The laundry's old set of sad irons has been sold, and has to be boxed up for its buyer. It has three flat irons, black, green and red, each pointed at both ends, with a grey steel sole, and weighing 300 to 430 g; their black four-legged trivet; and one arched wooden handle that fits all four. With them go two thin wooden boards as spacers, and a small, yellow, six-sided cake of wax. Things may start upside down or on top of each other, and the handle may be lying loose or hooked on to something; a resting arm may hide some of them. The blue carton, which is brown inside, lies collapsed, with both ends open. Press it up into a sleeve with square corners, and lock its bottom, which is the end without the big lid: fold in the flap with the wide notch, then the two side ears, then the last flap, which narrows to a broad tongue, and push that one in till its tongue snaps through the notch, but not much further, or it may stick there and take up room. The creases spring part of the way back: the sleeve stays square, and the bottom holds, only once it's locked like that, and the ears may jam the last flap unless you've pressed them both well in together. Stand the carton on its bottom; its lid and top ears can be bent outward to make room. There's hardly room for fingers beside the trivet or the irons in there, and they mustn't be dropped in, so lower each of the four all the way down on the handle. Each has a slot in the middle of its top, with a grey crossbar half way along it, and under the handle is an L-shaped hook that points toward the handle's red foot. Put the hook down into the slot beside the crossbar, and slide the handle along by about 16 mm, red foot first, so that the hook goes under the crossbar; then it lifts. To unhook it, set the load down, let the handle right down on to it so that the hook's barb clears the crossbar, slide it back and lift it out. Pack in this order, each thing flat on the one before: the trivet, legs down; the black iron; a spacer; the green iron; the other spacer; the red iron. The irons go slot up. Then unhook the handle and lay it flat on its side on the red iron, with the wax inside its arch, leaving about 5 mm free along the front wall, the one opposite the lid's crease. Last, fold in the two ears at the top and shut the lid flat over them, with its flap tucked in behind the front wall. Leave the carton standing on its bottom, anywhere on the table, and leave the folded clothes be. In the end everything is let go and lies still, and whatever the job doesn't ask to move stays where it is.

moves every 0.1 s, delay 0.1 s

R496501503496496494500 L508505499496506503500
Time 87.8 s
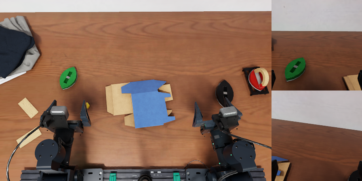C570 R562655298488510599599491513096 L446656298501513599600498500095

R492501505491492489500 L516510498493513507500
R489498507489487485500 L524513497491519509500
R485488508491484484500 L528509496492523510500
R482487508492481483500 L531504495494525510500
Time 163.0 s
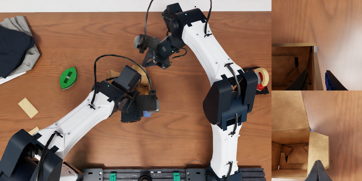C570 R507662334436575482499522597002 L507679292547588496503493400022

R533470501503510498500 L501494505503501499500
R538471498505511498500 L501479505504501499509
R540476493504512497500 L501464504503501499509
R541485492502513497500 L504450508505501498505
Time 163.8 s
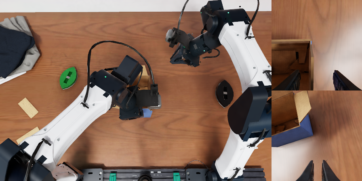C570 R534658336440580500525519595011 L506665292544590492504490401039

R541494493501516497505 L488450518507494497505
R540494493501516497500 L481453521507491498500
R540494493501517496500 L475459524507488499505
R540494494501517496500 L472463525506486500505
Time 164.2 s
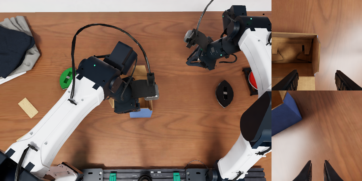C570 R550660336445583510541517590016 L502653295543590495511490401045

R538495493501517496500 L470467524506484501500
R538495493501517497508 L469469525505484501506
R538496493501517497508 L467471524505483502506
R536495494501516497500 L469473524504484502500
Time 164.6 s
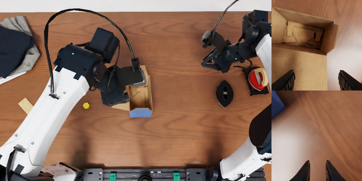C570 R564661336452585519557514581021 L491647301539592502527491404052

R536496493501517497505 L469477524503484502505
R537496494501517497505 L467479525503483502505
R535495493500517497500 L468483524502483503500
R536495494501517497500 L467487524502483503506
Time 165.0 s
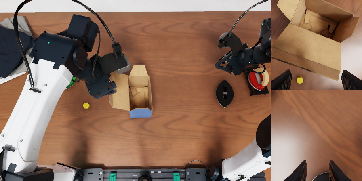C570 R578663336459587526571512570028 L480641308535593509544492411058

R536496494501517496500 L466492524502483503506
R535496494501517497500 L466495523501483503500
R535496494500517497508 L466502522500484503506
R536496494500517497508 L466508523501484503506
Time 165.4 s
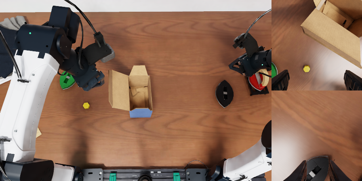C570 R592664336468589533582509557030 L469641314530595513560492420065

R536497495500517497500 L465512522500484504500
R537498496500517497500 L467519520500485504506
R538500498500517497500 L469527517498486504506
R539501499500517497500 L470532515497486504500
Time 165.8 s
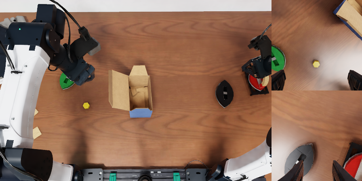C570 R605665334477590537591506542035 L459646321524596516572494431074

R528500501500512498500 L478523511498489503500
R528499502501512498508 L478523510498490503506
R531498504501513497508 L476524512499489503506
R537498503501515497500 L471531514498488504500
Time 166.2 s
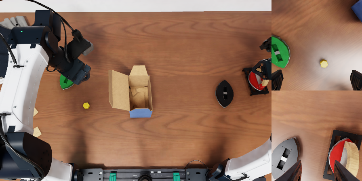C570 R616667333485591538595503530041 L452655324519597516580495440079

R528498502501512498500 L477524510497490503500
R522498502501510498500 L477524510497490503507
R518497503501508498500 L475525513499490503507
R520496504501508498500 L470531514498488504500
